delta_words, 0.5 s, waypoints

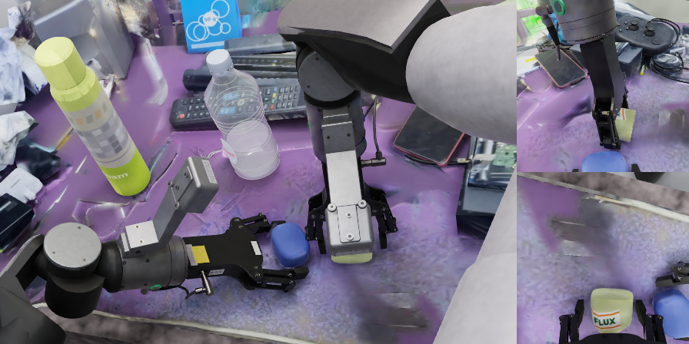R -19 710 409, 0 97 -23, -100 1 2, 65. L -102 718 408, 81 51 28, 32 1 -95, 67. Camera 731, -15 79 59, 98 19 0

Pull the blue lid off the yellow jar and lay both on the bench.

R left 2 up 1 near 1 tipaway 0 open 6 L right 1 up 4 away 1 tipaway 1 tipright 1 open 4
